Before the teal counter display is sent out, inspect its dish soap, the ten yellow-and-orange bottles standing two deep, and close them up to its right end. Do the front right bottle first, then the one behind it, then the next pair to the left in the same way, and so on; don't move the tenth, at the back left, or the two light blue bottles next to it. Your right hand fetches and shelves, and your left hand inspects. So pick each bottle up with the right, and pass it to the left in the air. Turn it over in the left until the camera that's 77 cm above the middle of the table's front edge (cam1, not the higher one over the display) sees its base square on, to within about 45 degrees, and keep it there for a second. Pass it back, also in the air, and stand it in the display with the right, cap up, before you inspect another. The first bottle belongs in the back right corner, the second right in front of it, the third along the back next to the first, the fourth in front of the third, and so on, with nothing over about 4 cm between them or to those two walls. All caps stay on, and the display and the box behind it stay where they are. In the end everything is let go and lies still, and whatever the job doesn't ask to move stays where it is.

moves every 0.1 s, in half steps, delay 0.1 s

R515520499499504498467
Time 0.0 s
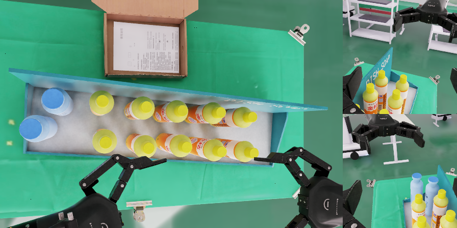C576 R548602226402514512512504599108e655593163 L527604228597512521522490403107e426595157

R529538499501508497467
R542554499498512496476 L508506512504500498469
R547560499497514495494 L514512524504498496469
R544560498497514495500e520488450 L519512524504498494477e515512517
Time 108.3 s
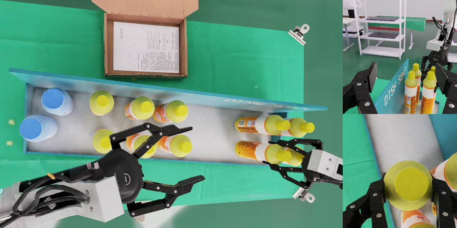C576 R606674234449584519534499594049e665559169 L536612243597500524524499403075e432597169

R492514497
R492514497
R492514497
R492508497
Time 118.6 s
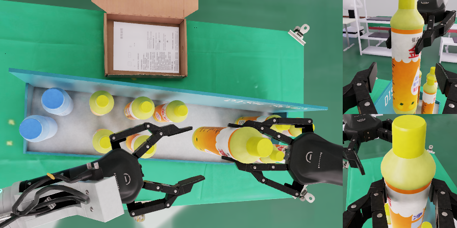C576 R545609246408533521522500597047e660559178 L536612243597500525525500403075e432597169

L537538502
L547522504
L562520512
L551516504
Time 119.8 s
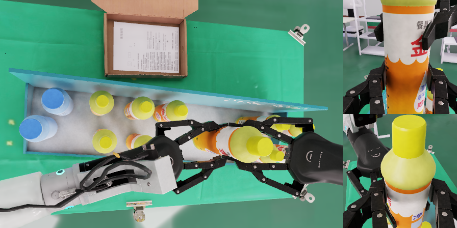C576 R545609246408533521523500597047e660559178 L554620247597500525525499403048e442604174

L503498501500500500486
L502500499500500500487
L502500499500500500488
hold
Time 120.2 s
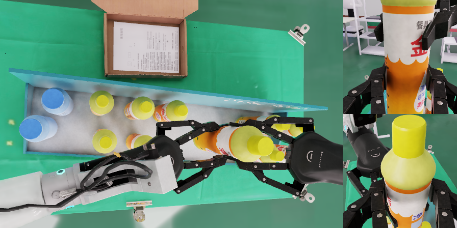C576 R545609247408534522523500597047e661559177 L554620247597500525525499403045e442604174

R499502498500498500527
R501502497500498500527
R507504496499500498519
R517510498498502496505 L500490500
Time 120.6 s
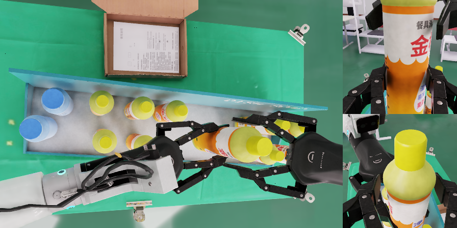C576 R545607246408533521522500598069e661559177 L554622247597501525525499403045e442604174

R544508494 L500490500
R569510486 L499494503
R555510493 L497496504
R552508497497500495500
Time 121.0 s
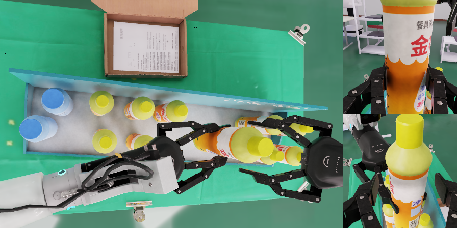C576 R552607244408533521522500597071e662558174 L554621247597501525525499403045e442604174

R566506494498500492500
R568504497500502491500
R557504498496500479500 L500498500469500491490
R548502503493500468500 L500500500439500486490
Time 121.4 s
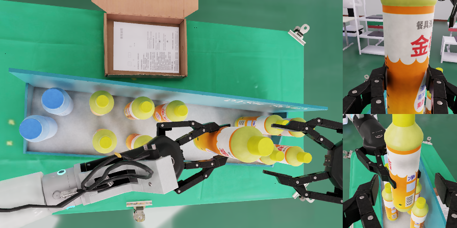C576 R564608243410539520522501598071e663555172 L554621247597500525525494403045e441604174

R529490510500500478500 L500502500462500490490
R521490505501498479500 L497500504446500486490
R526504498494500470500 L500502500408500477490
R518496500496500464500 L500502500399500477490
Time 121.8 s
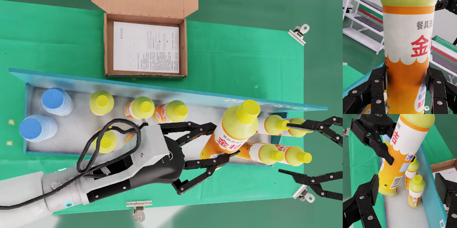C576 R570608243419555518523502597071e662547174 L555621247597500524521447418045e441602175

R512494501496498464500 L497500504399500477490
R506496499495498462500 L497500504401500476490
R501498497495498462500 L496500506398500475490
R497498495497498463500 L497500504398500475490
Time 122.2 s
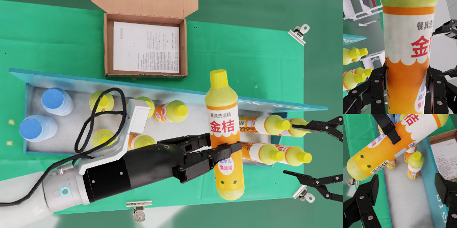C576 R572607242435575515525502597071e656534180 L555621246597500524505402481045e439599177

R495500494495498462500 L499498503401500476490
R495500494494498465500 L498500501399500477490
R494502496495498467500 L497500504399500477490
R496504496494500470500 L497498504413500478490e496494500
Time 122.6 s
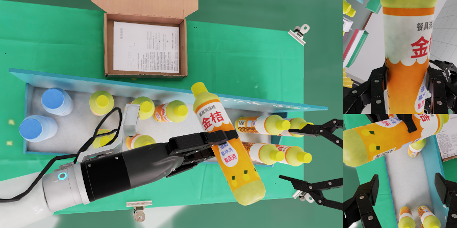C576 R570607241455588511526501597071e644521187 L555621246597500524486419557045e438596179

R494502496496500473500 L499498503428498482490e497496499
R500502500498498483500 L501502497462500492490
R504502503499498494500 L500506496493502499490
R509504504
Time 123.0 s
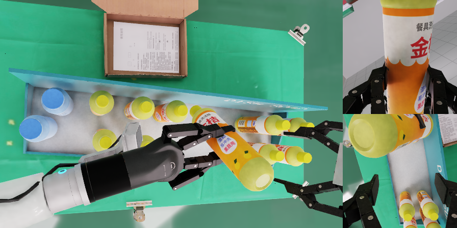C576 R568606240467594508525500597071e633514192 L554621246597500524479451585045e437595179

R508506503
R507506501 L504498496
R507504501 L503500496
R505502502
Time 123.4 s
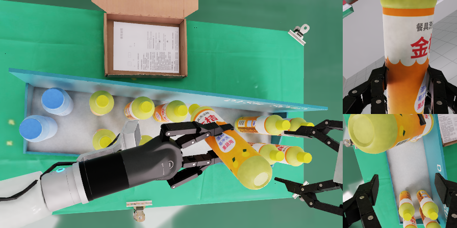C576 R569607240467594508525500597071e633514192 L554621246597500524479451584045e438595179

R503502501
hold
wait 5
L500500500530500507490
L500500500562500516490
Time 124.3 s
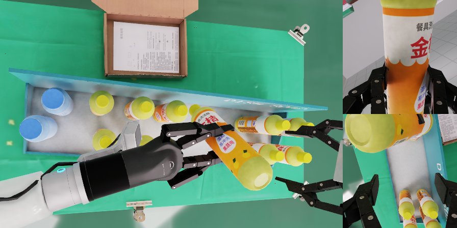C576 R569607240468594508525500597071e633514192 L554621246597500524480446582045e438595179

R500498500500502500500 L500502500582500522490
R498498501 L501502497597500525490
R495492498501506497500 L501502497602500525490
R492488497500510496500e484474490 L503504496601500523490
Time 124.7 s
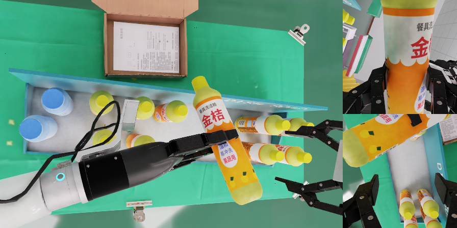C576 R569607240468594508527501596071e632513192 L554621247597501524493405529045e438597178

R487482496500512496500 L503504496599500524490
R482478495500516496500 L503504496600500526490
R480476496499516494500 L501502497597500525490
R484478495499516494500 L502504499584500521490
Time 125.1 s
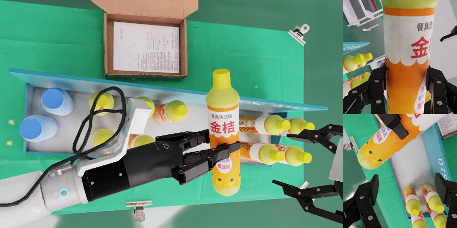C576 R566604239472596511538500593071e628508190 L554621247597501525513413453045e440601176

R488484495498510496500 L504504496558502514490
R491488496499508498500 L504502498551500513490
R492490497499510498500 L502500499558500514490
R489488496498508496500 L500500500559500515490
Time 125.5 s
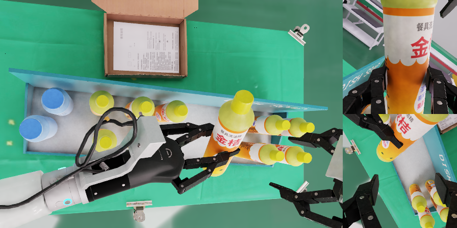C576 R564601238476596512546501589071e624504190 L554621247597500524521449417045e441603175

R492490497498508496500 L500504500542500513490
R492490497501506497500 L502500499548500512490
R494490496499506498500 L501502502563500515490e512518492
R495494498 L502500499538500508490
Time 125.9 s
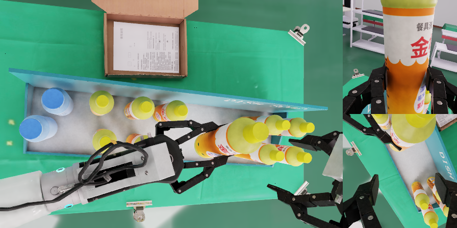C576 R563599238478597512550500587071e620502189 L554620247597500524524489404045e442604174

L504504498507500501490
L502504499
hold
hold
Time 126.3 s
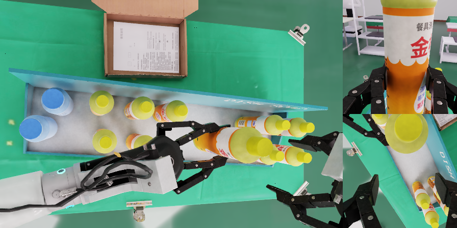C576 R562599238479597512551500586071e619502190 L554621247597500524524499403045e443606174

hold
R485518510
R470540520
R458544523
R453538526
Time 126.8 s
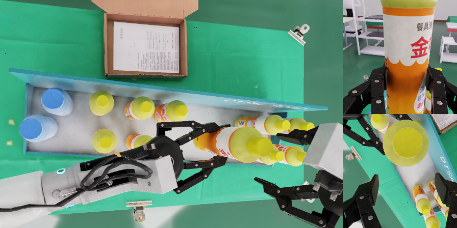C576 R558603240478597513551500586071e616503192 L554621247597500524524499403045e443606174

R453524526
R459518520
R473510513e478518520
R487506504e491514513
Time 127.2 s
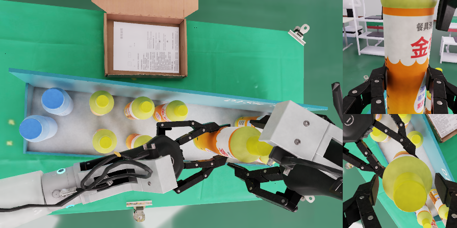C576 R550607245479597513552500586071e609505197 L554621247597500524524499403045e443606174

R496504500500500500461
R498502501500500500461
R500500500500500500472
R497500499500500500483
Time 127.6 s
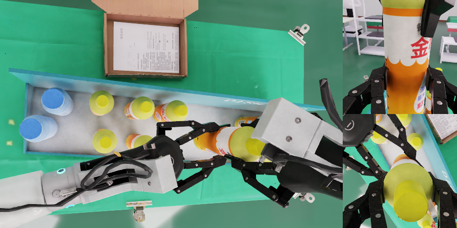C576 R549608246479597513552500586050e608507199 L554621247597500524524499403045e443606174

R497502499500500500483
R499502498500500500484
hold
L499498498500500500532
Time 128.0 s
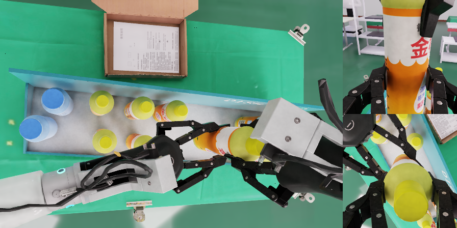C576 R549608246479597513552500586049e607507199 L554621247597500524524499403045e443606174

L497498499500500500532
L488502499498500501524
R500496504 L480516496497500504507
R513510507 L456512488
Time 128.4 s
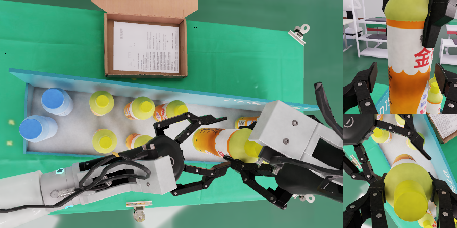C576 R549608245479597512551501586049e608507199 L553619247597499524524499403075e443605174

R523526511500504500490 L434508484
R526528507 L438510488
R529534508499504498490 L450490489
R537544511499506498490 L452466488
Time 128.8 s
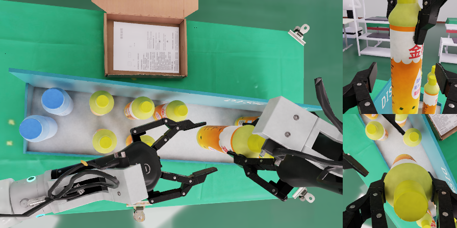C576 R553613247480597512553500585049e611509199 L544618244597499524524499403075e439603172

R543550510499506498490e533532513 L445456489
R543552510499506498490e536538513 L464480495
R541554511497508499490 L486502498
R543556510497508499490 L496510497
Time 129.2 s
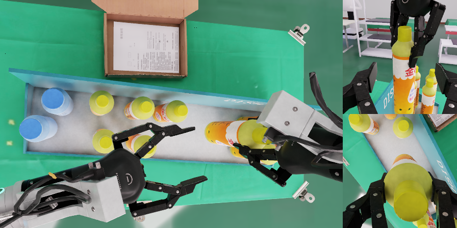C576 R561623249482598513556500583049e617515201 L536611243597499524524499403075e434599169

R545556509497506499490 L497510499
R546558508497506499490 L497512499
R546556511499508498490 L497512499
R543558510499508498490 L497510499
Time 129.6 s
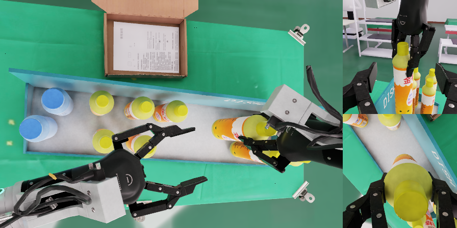C576 R570634251484598512560500580048e622521203 L536611242597499524524499403075e433599169

R542558508497508499490 L497506499
R543558505496508497490
R542560508499508498490
R538562510500508500490e527548505
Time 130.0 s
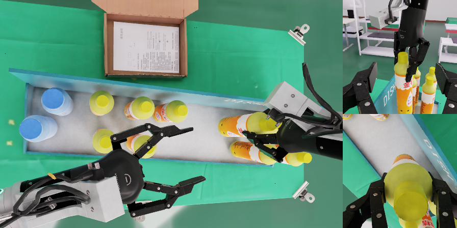C576 R579646253486598512565500576048e626527204 L536612242597500524524499403075e433598169

R540560505498508501490e526548503
R536564500498508501490
R533566504501510502490
R530566501502508504490
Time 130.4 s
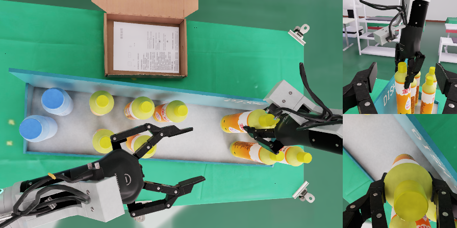C576 R586658255486598513569500572048e631535204 L536612242597500524524499403075e433598169

R523562497504508504490
R516556496505508506490
R509544496505504506490
R508534498505504506490 Le493492499
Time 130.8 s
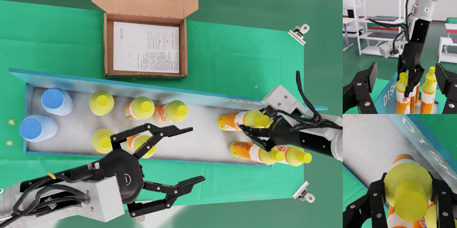C576 R590670255484597517573500569048e636542202 L536612242597500524524499403075e433598169

R504528496e516526492 Le493490499
R503524496 L498494505
R499520498 L500496504
R496516502
